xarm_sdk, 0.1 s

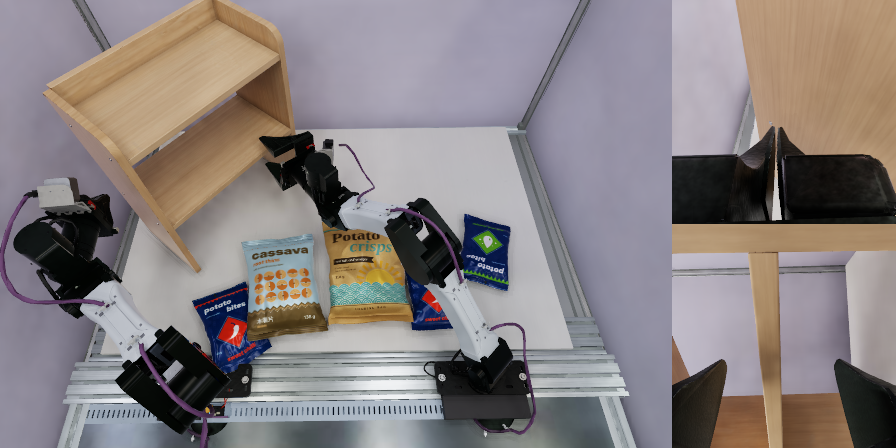R 497 173 201, 82 58 -1, -1 0 -100, 87. L 302 479 294, 100 7 -1, 7 -100 2, 0. Camera -177 7 963, 52 1 -85, -1 -100 -1
right.set_servo_cartesian([496.6, 172.8, 201.0, -90.8, 0.3, -54.9])
right.set_gripper_position(850)
left.set_servo_cartesian([301.7, 478.8, 293.6, 124.8, -88.8, 59.4])
left.set_gripper_position(0)

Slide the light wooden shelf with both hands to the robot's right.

right.set_servo_cartesian([505.8, 174.8, 197.3, -91.8, 0.2, -54.9])
left.set_servo_cartesian([309.7, 477.7, 295.8, 115.5, -89.1, 69.6])
